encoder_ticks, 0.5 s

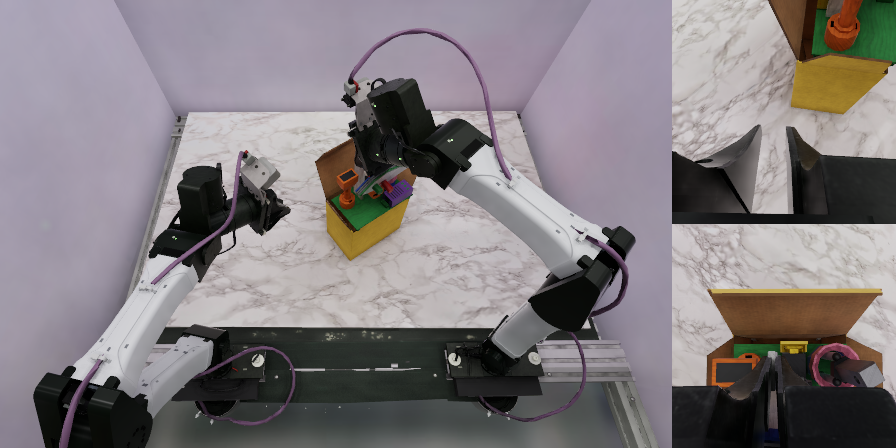R joints 43 95 102 -44 7 5, 344 -5 300, 65 44 -62, 57 -82 1, 6. L joints -13 56 42 -11 33 15, 285 156 218, 62 -69 -36, -74 -67 1, 20. Camera -107 49 848, 48 -1 -88, -1 -100 0
2541,3132,3204,1548,2129,2102,6,1902,2682,2521,1920,2423,2213,20

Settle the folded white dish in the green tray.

2541,3123,3155,1578,2126,2105,0,1902,2682,2521,1920,2423,2213,20
